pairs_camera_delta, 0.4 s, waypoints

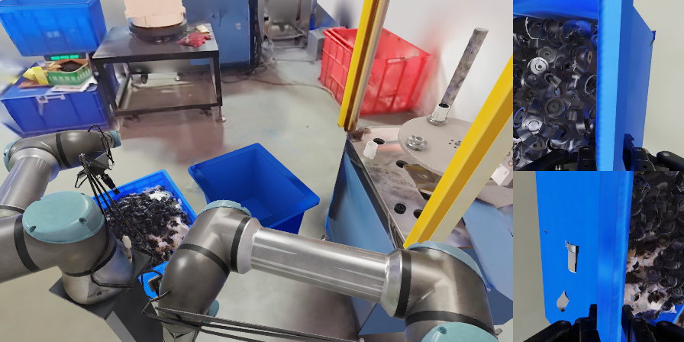R -312 352 1140, -22 1 98, -39 -92 -8, 30. L -687 101 1424, 48 82 32, -50 -5 87, 29. Camera 1236, 0 -75 -66

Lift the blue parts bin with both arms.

R: position x=-8 y=-19 z=-10 rotation rx=+0.6 ry=-0.7 rz=+1.6 grip=-30 | L: position x=+0 y=-12 z=-6 rotation rx=+0.3 ry=+0.0 rz=-0.2 grip=-29
